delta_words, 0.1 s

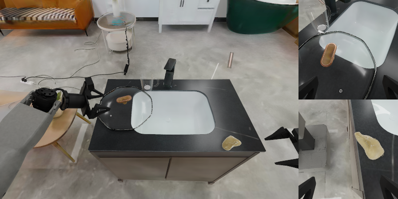R 468 553 209, -74 67 6, 8 0 100, 89. L -196 496 399, 74 55 39, 47 0 -88, 89. Base. Head 0 50. Camera 664, 0 77 64, 100 0 0

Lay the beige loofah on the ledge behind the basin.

R right 0 L right 0 tipaway 0 B510500500
